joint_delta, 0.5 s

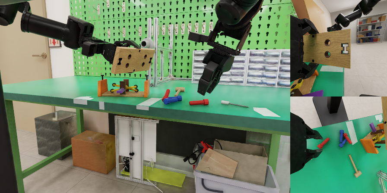R joints -45 -69 71 -97 -24 30 47, 438 -340 59, 14 35 -92, 95 -32 2, 41. L joints -51 35 -78 -82 -46 -35 2, 435 -70 161, 9 -94 -33, 6 34 -94, 96. Camera -280 -426 172, 90 40 -19, 41 -91 0

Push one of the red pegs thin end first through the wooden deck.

R459555533665624240655499 L500500500500500500500458
